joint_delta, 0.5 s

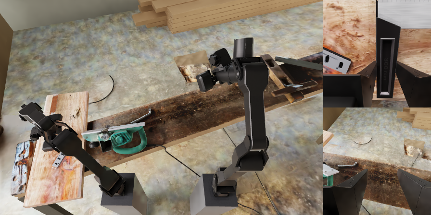R joints 1 87 115 -75 -23 -21, 345 -157 380, 62 40 -67, 53 -85 -2, 45. L joints 54 119 94 -68 0 -46, 223 540 57, -2 -4 -100, 98 17 -3, 24. Camera -183 3 947, 55 3 -83, 1 -100 -3

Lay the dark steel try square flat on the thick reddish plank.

R500500500500500500499 L501506480524502501476
